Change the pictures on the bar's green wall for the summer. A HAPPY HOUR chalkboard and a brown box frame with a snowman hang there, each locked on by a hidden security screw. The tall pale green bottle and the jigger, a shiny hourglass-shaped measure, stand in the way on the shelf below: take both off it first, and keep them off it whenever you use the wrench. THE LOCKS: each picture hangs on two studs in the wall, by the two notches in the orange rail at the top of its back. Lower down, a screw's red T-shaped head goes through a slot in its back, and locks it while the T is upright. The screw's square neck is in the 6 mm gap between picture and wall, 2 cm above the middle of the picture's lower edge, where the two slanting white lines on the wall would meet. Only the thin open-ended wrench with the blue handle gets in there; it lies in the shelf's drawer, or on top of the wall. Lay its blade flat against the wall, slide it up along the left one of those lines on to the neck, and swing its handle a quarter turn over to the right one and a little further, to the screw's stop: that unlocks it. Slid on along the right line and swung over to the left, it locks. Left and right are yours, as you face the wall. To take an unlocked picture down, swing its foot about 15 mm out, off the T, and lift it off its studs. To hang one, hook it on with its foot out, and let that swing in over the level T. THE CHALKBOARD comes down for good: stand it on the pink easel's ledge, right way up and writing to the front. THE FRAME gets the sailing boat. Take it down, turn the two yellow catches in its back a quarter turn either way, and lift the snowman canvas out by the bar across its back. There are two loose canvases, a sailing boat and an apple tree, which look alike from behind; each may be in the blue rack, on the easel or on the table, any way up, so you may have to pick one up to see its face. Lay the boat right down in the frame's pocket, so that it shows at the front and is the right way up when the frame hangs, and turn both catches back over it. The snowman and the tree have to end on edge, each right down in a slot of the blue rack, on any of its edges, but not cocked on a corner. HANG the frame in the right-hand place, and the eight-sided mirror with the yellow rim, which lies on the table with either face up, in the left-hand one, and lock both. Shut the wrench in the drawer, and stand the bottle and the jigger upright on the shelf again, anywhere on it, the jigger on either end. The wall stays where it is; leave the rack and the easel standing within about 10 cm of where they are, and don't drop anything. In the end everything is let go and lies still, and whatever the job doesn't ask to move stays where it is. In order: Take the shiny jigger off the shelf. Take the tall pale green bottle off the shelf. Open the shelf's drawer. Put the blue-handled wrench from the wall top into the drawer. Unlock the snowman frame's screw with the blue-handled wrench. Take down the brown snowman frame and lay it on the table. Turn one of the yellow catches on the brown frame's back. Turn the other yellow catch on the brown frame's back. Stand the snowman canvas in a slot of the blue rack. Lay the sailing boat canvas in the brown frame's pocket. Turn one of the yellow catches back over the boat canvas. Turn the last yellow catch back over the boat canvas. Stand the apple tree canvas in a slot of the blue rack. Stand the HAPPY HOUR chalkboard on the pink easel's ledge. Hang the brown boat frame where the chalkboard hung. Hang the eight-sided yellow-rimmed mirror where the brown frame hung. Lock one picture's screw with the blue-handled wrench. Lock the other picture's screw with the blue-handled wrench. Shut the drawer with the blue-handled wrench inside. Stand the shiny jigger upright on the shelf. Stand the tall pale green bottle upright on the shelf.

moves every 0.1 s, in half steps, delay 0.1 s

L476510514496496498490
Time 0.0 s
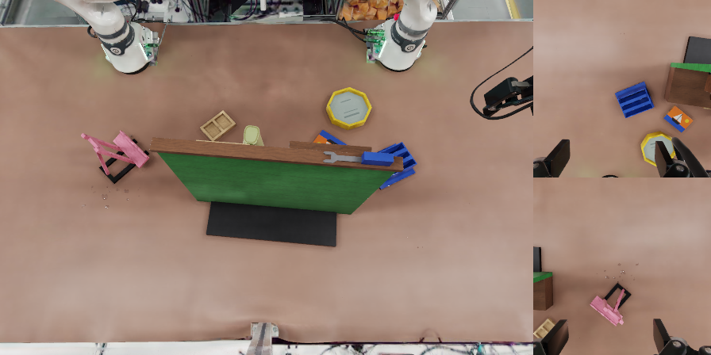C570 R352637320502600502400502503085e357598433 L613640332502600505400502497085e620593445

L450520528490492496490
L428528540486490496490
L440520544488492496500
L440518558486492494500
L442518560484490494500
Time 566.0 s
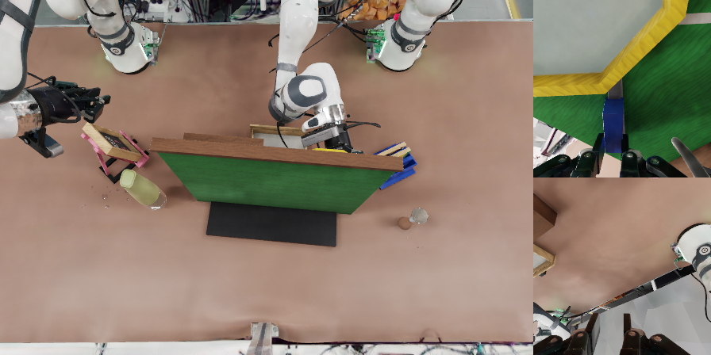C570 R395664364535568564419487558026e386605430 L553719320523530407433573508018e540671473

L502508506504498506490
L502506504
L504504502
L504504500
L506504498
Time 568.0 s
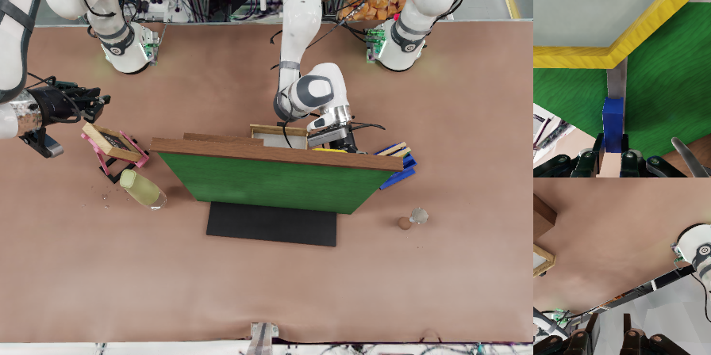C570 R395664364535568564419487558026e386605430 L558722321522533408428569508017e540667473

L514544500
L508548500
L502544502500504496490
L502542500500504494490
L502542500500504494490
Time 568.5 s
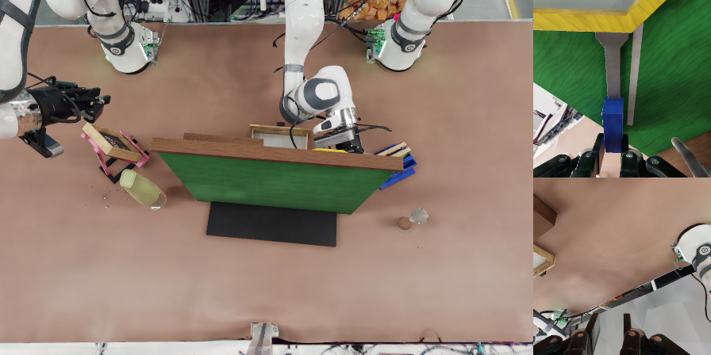C570 R395664364535568564419487558026e386605430 L562725320523533408428569507018e540667472

L502540500500504494490
L504542500500504494490
L504542498500502494490
L504542498500502494490
L500538498500504494490
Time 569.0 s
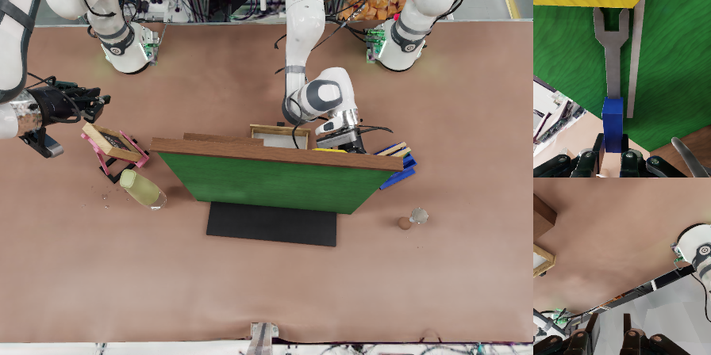C570 R395664364535568564419487558026e386605430 L563727321522534409428569508018e540667472

L498534498500504494490
L496532500500504494490
L494530500500504494490
L492530500500504494490
L492530500500504494490
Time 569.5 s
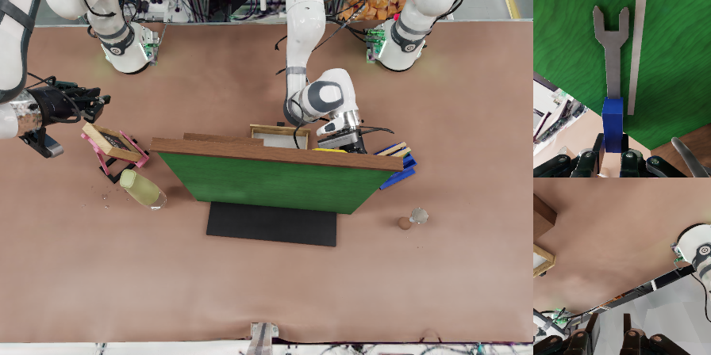C570 R395664364535568564419487558026e386605430 L564728320522534409428569508018e540668472

L492526500500502494490
L494518498498502494490
L492508496
L492502498
L494498500
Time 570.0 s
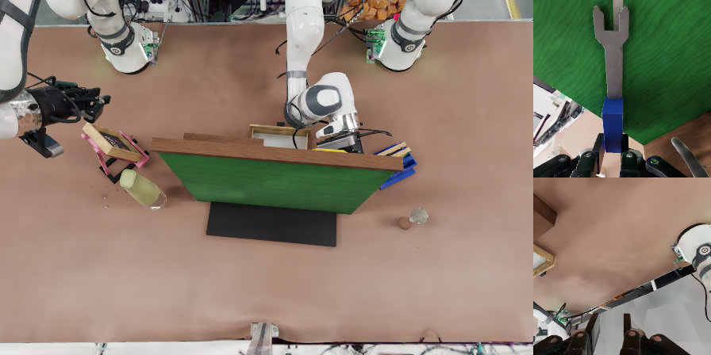C570 R395664364535568564419487558026e386605430 L564732320522533408430571509017e540672472

L496496504
L498494506
L500494506
L500494504
L500494504
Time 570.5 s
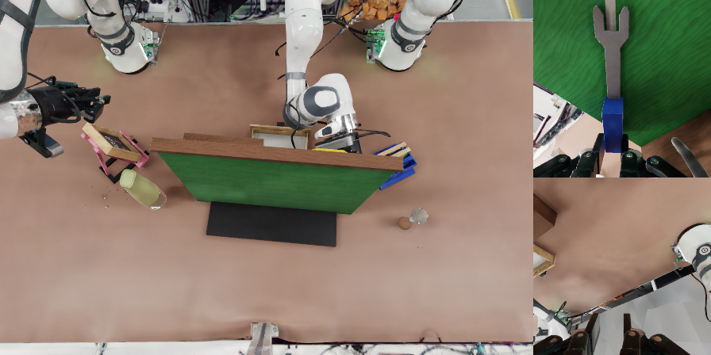C570 R395664364535568564419487558026e386605430 L563732320522532408430571508017e540674472

L502496502
hold
hold
hold
hold
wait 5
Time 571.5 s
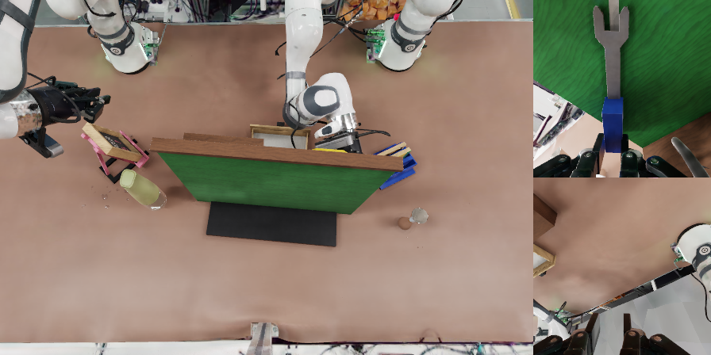C570 R395664364535568564419487558026e386605430 L563731320522532408430571508017e540673472

hold
hold
hold
hold
hold
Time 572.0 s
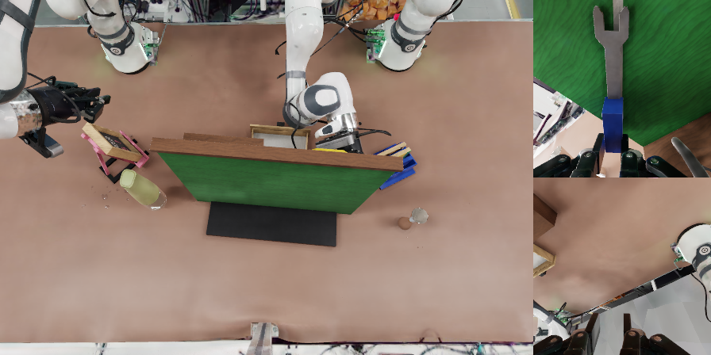C570 R395664364535568564419487558026e386605430 L564731320522533408429570508017e540673472

hold
hold
hold
L504506514
L508510528502500500490
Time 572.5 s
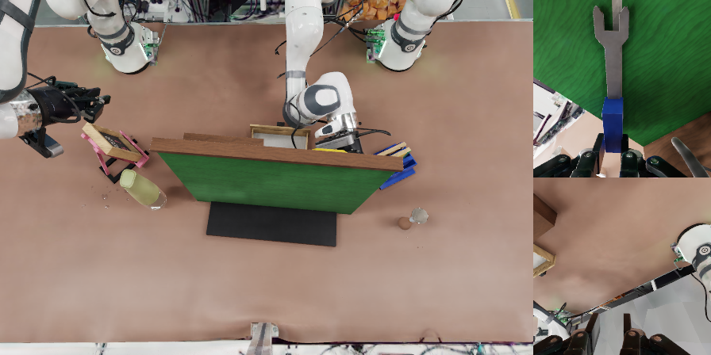C570 R395664364535568564419487558026e386605430 L564731320522533408430571508017e540672473

L512512548
L514510564
L512508582500500506490
L513504592500498510490
L493488586496494546490
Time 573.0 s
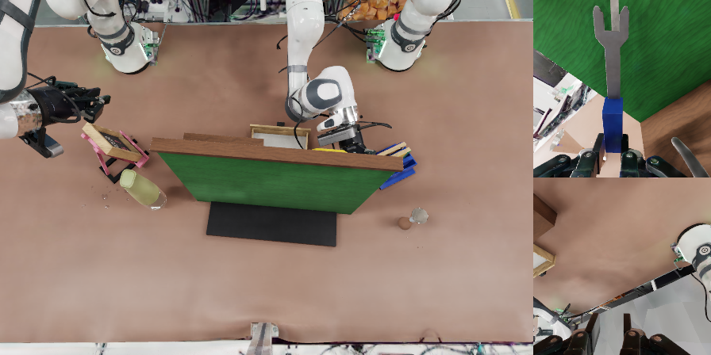C570 R395664364535568564419487558026e386605430 L566734329523535409430571509017e541670479

L474472574494490578490
L458456560495486610490
L452446554497482626490
L450440550499478638490
L448442550501476642490
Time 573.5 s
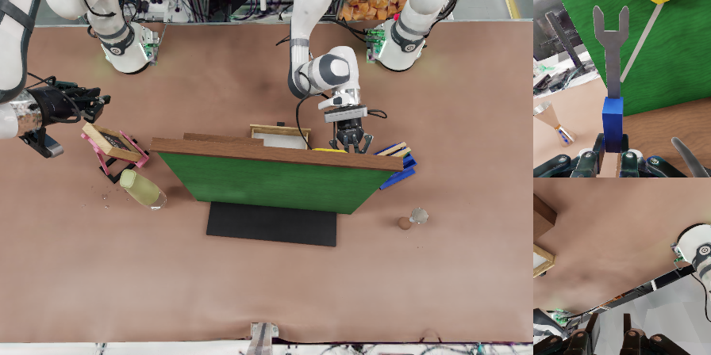C570 R395664364535568564419487558026e386605430 L559729342507538408402520501017e547650490

L446446548501472642490
L442450548499470642490
L438454542499464640490
L434454536497458638490
L434456526497452636490
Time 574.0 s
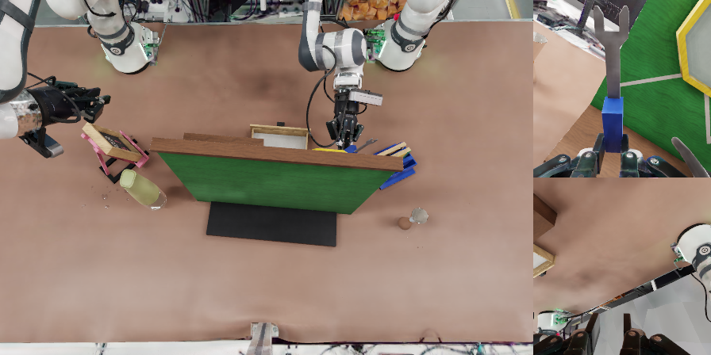C570 R395664364535568564419487558026e386605430 L551724350494536407418445484017e561622489

L432454518497448634490
L430454512497446632490
L426458510497446632490
L422460508495446632490
L416460507493446632490
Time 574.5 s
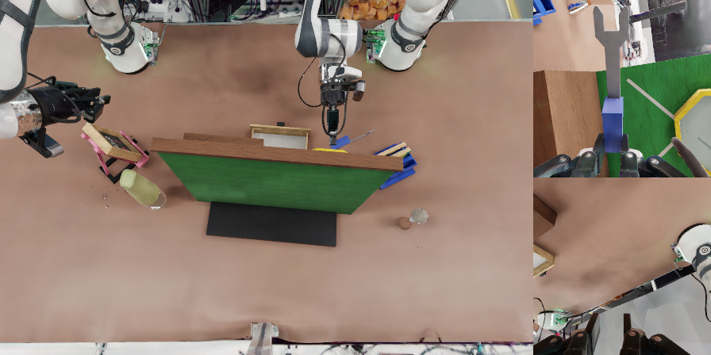C570 R395664364535568564419487558026e386605430 L543720356501532405493406468017e569612487

L410458505491446632490
L408458503489444632490
L406458501487444630490
L406460499485444630490e484512500
L406462497483444630490e478518502
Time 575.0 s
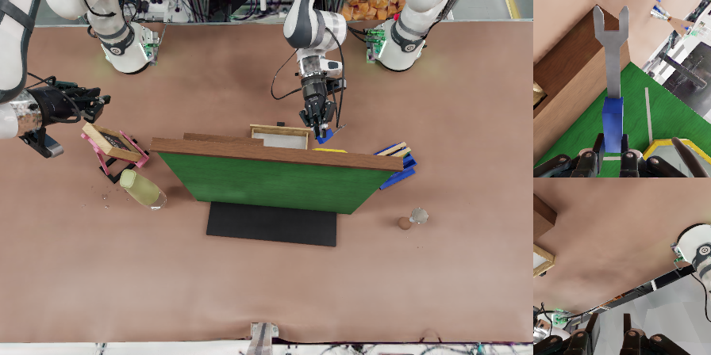C570 R395664364535568564419487558026e386605430 L534717361512533407571431485017e572609486

L406464493481444628490
L404466491477444628490
L400468491473444628490
L396468491469444630490
L394470489467444630490
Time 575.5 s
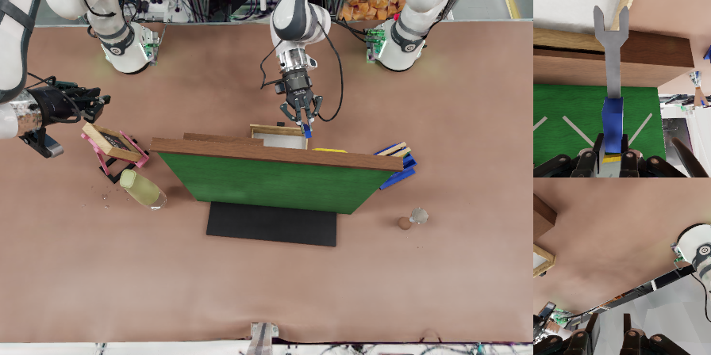C570 R395664364535568564419487558026e386605430 L523715365522541412596509528017e571611486

L390470487463446630490
L388472485459446628490
L384474485457448628490
L378476487453450630490
L372478489451456630490
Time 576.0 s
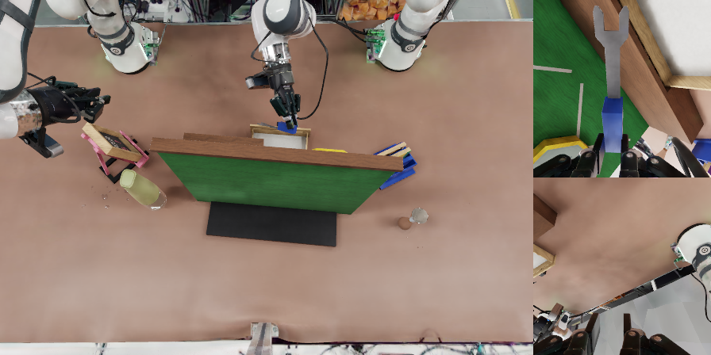C570 R395664364535568564419487558026e386605430 L512713367524546414543574552017e567615489

L368478491447460630490
L366476491445464630490
L364472491441466632490
L356470491439474632490e439674600
L350470493437478632490e443694596
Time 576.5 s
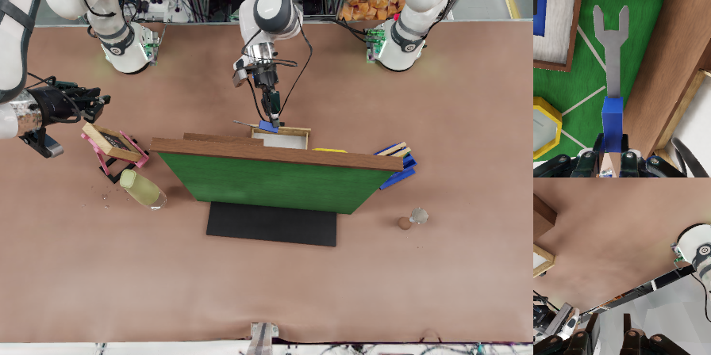C570 R395664364535568564419487558026e386605430 L499714368518544412467587536017e561626497

L342472495437488632490
L334474497435494632490
L322484499443500632490
L312492499449506634490
L300510497469514632490
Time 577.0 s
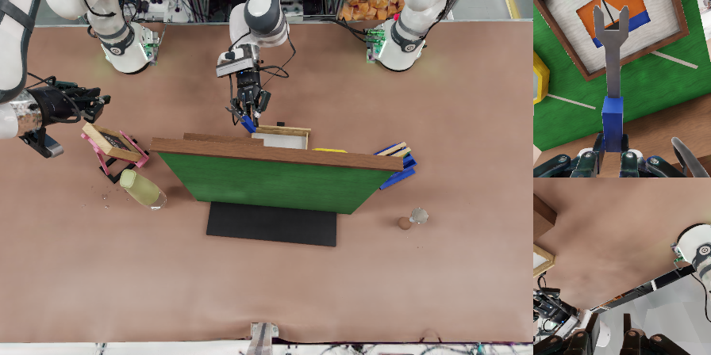C570 R395664364535568564419487558026e386605430 L478714368506527404404529503017e553653507

L296526493485522630490
L308548483509528620490
L324564473529532610490e453564408
L344576463543536598490e449530386
L358586461553538590490
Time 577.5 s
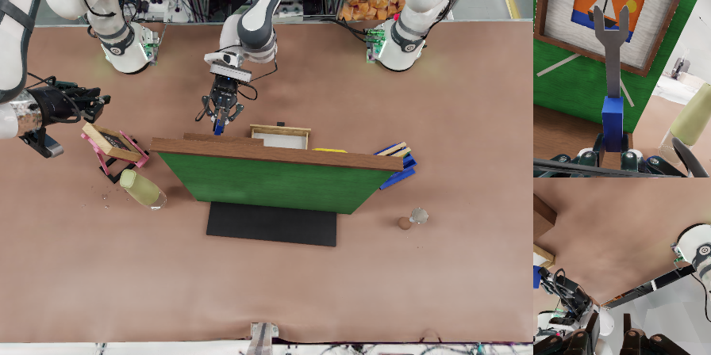C570 R395664364535568564419487558026e386605430 L454718365480526405408461508017e548671502

L388586457546532568490
L412582455536524548490
L432572458522518528490
L440568464514514516490
L448562466508512510490
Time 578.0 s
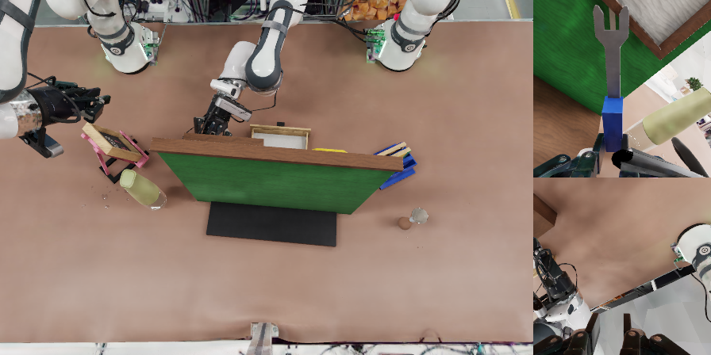C570 R395664364535568564419487558026e386605430 L442727351459534415429430507017e541672482

L454560462506512506490
L458554456504512504490
L462550450502512502490
L464552468500512500490
L466554488500512498490
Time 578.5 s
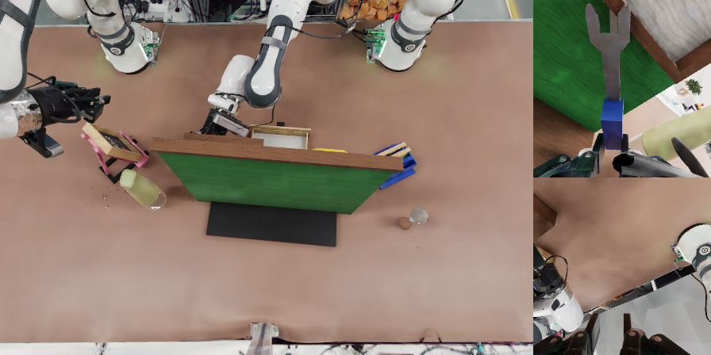C570 R395664364535568564419487558026e386605430 L440727339458535416432427504017e540672470

L468556510500514498490
L468558522498514496490
L468558526498514496490
L470558526498514496490
L474556522498512496490
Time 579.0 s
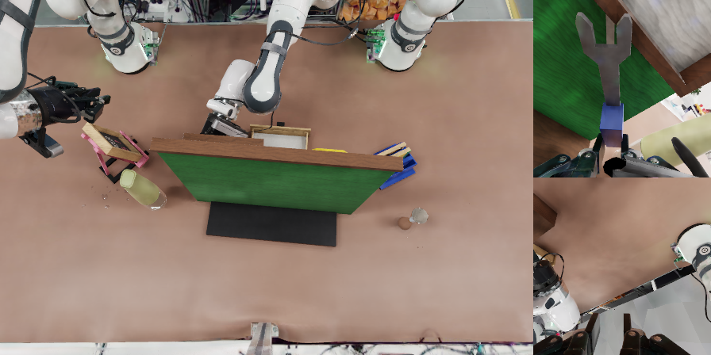C570 R395664364535568564419487558026e386605430 L438728338456535417432427505017e540674465

L484546512500508498490
L494530504
L498510498
L500496496
L502488498
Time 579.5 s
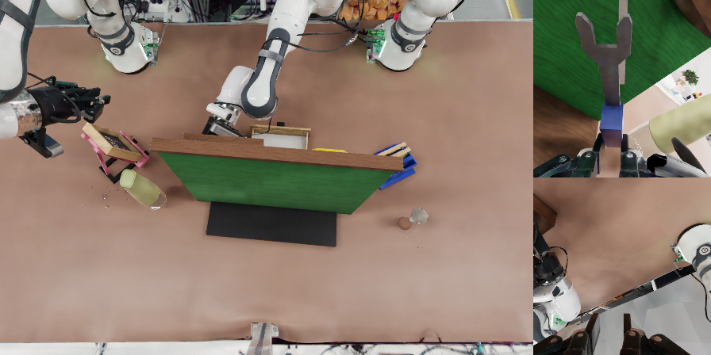C570 R395664364535568564419487558026e386605430 L436736339453536419431428508017e540678464

L502488500
L502492502
L504496504
L504498504
L504498504
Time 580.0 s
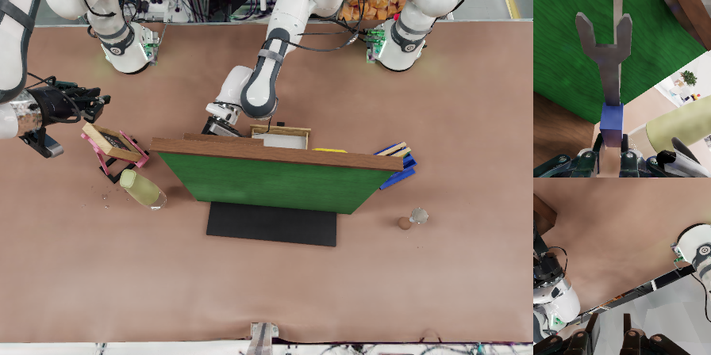C570 R395664364535568564419487558026e386605430 L435734339453535419432428509017e540678463

L504498504
L504498504
L504498504
L506498502
L506498500
L508500500
L506500500
L506502500
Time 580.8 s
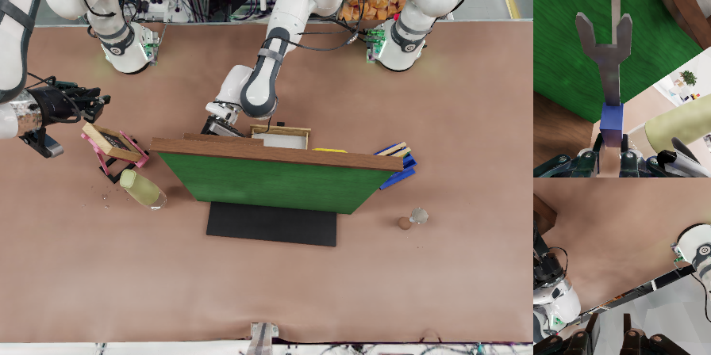C570 R395664364535568564419487558026e386605430 L436734339453535419432428508017e540678464

L504502502
hold
hold
hold
hold
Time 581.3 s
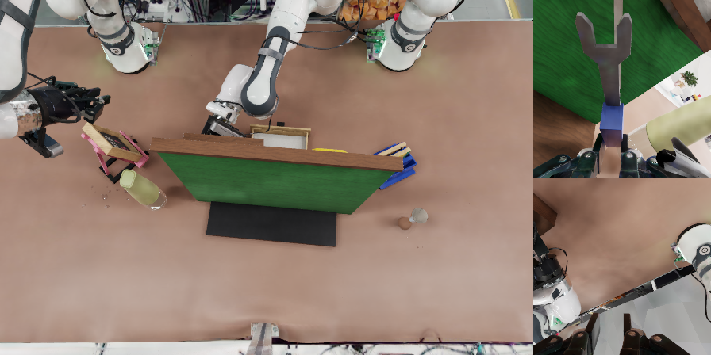C570 R395664364535568564419487558026e386605430 L436734340454535419431428508017e540677466

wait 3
L502500522
L504500544
L510496566504500502490
L516492578508498504490
L538476570524490514490
L556460554540486522490
L578440542560478534490
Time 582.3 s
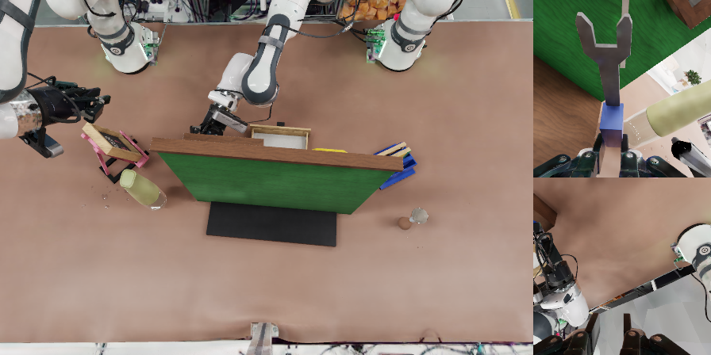C570 R395664364535568564419487558026e386605430 L439734352455540420434425499017e542667473

L592426535574476540490
L602418537588472547490
L606412539596470553490
L602416535594472553490
L598420527588472553490
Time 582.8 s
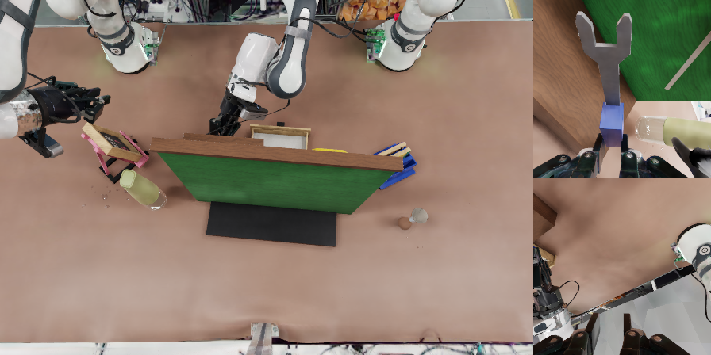C570 R395664364535568564419487558026e386605430 L454729360456564437455424454017e550635466

L594432511578472550490
L592452495568470544490
L588480481560468538490
L586504471558468534490e629482363
L580518466556468532490e619504367
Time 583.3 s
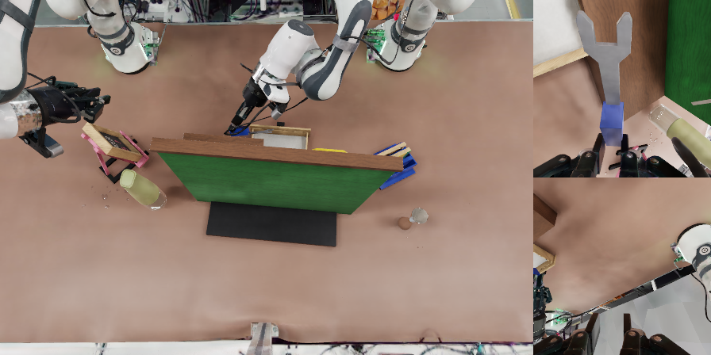C570 R395664364535568564419487558026e386605430 L467721371444576465479447418017e579609439

L576520460554466532490e617518369
L576520454556464532490e625534367
L574526452558462534490
L568530450558462536490
L560532448558462536490
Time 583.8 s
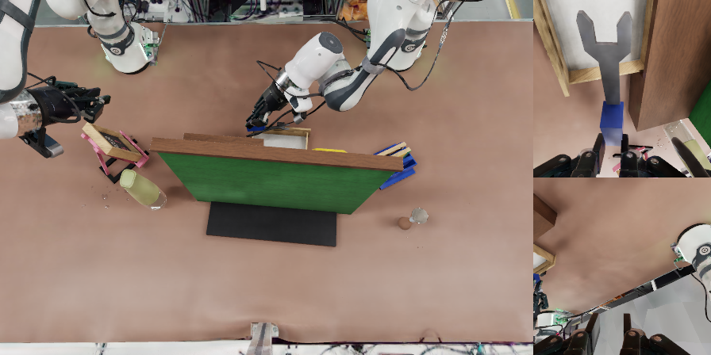C570 R395664364535568564419487558026e386605430 L480725376438577483493473404017e598610421

L546546444552464536490
L534556440546466534490
L518566434532472528490
L508572432522474522490
L502550428514478516490
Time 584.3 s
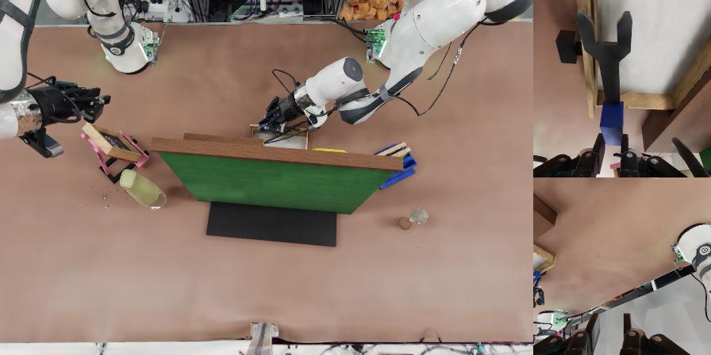C570 R395664364535568564419487558026e386605430 L488736380431572496503498400017e613620405

L502530418508480512490e516560458
L499512412504480510490
L501504408502480508490
L503502410502478508490
L503502412502478508490
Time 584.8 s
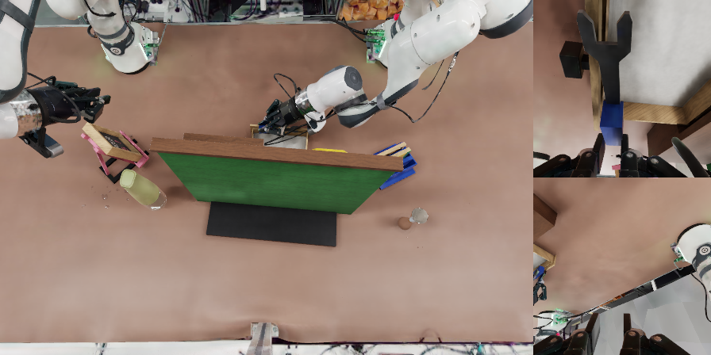C570 R395664364535568564419487558026e386605430 L488740381429570498504501400017e613627400

L506506422504480506490
L504508444504486506490
L502506468502492504490
L500502488
hold
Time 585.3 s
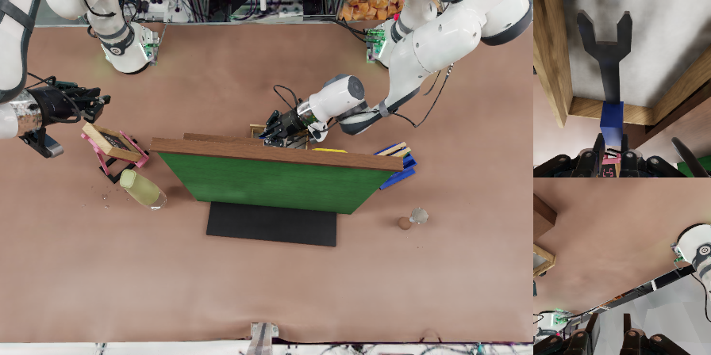C570 R395664364535568564419487558026e386605430 L488741370427568492513503401017e614630398

L502496504
L502494504
L502494504
L502494504
L502494504
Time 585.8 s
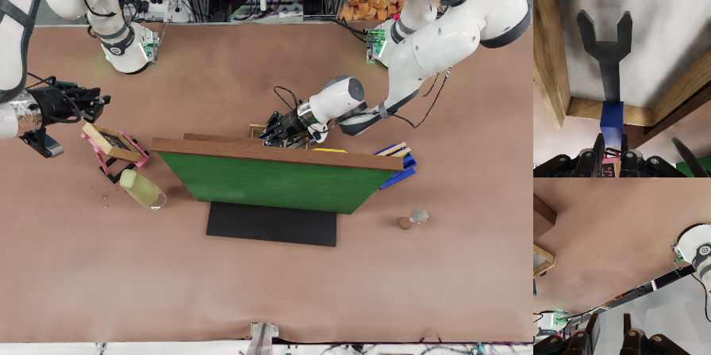C570 R395664364535568564419487558026e386605430 L488741370427567492513503401017e614631397

L504494504
L504496504
L506496502
L506498502
L506498502
L506498504
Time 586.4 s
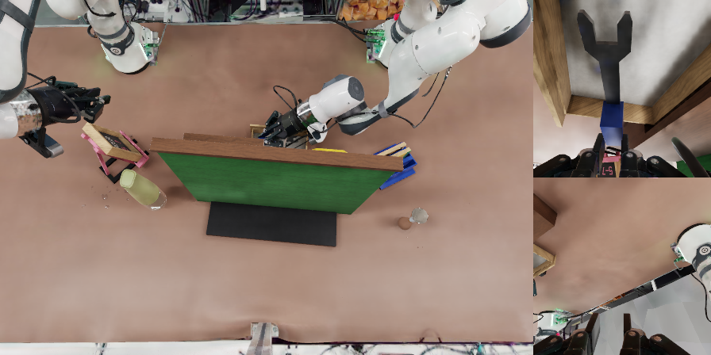C570 R395664364535568564419487558026e386605430 L488741370426567492513503401017e614631398

L506500504
L506502504
L504502502
hold
hold
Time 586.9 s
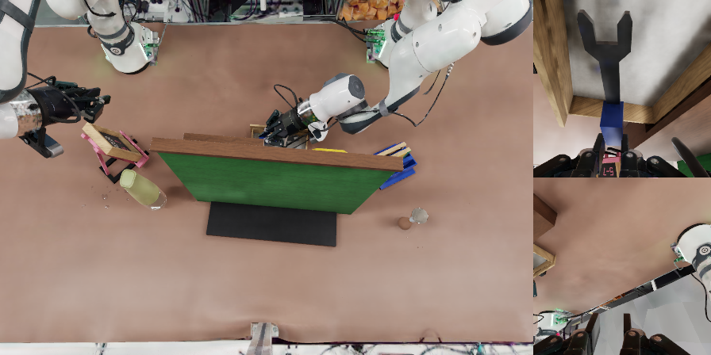C570 R395664364535568564419487558026e386605430 L488740370427568492513502401017e614630398

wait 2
L502508498502500498490
L502514496504502496490
L502520496
L498524494
L494526492
L490532494
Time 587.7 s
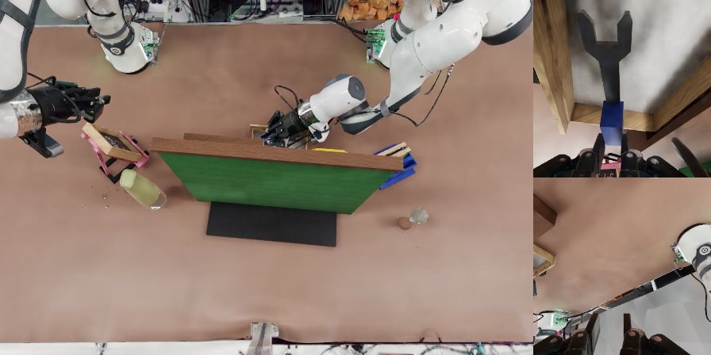C570 R395664364535568564419487558026e386605430 L490742371429570494512504401017e615630398

L486536496
L482540498
L478540500
L474540498498502506490
L472534496498502508490
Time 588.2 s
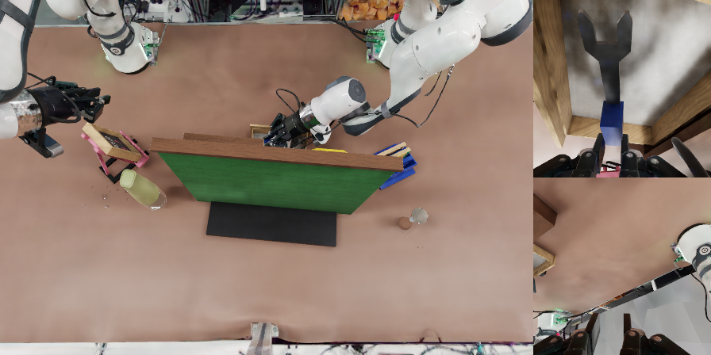C570 R395664364535568564419487558026e386605430 L492747371430572494513504401017e614631398

L470532494498502508490
L470532494498502508490
L470530494498502508490
L470528494498502508490
L470526494498502508490
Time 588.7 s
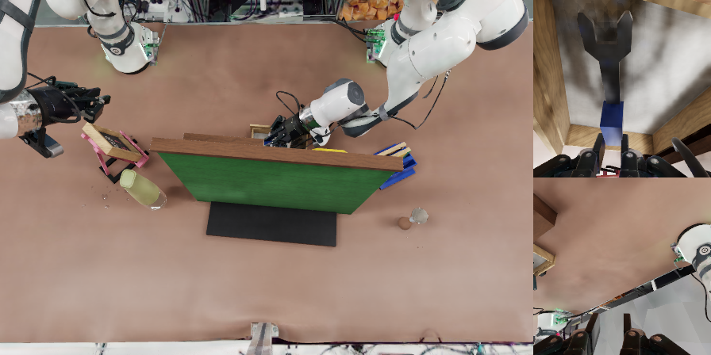C570 R395664364535568564419487558026e386605430 L492750371430571494513504401017e613633397

L472526494498502508490
L472524494498502508490
L472520496498502508490
L472518496498502508490
L472516496498502508490
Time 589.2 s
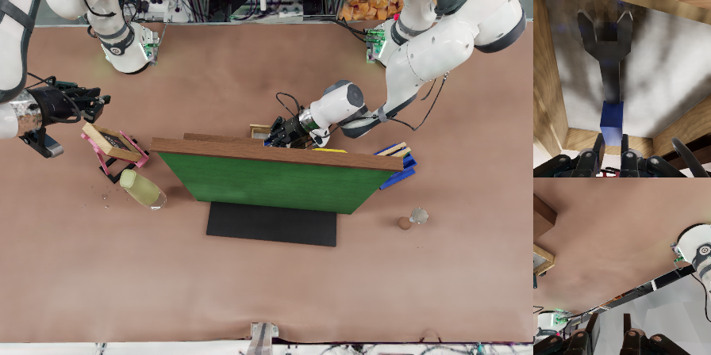C570 R395664364535568564419487558026e386605430 L492751371430571494513504401017e613634396

L474516496498502506514
L476518498498502506513
L482516502500502504513
L490512504500502504506
L498506502
